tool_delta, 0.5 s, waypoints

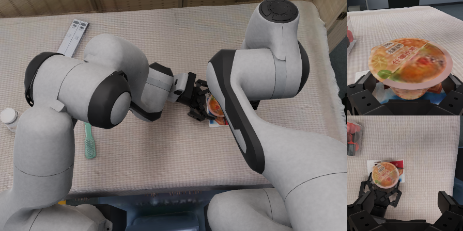R 188 791 357, 2 100 -3, 5 -3 -100, 85. L 147 1064 421, 90 37 -22, -24 0 -97, 85. Camera 1087, -1 94 34, 100 1 0

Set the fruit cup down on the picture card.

L508501416500500500501
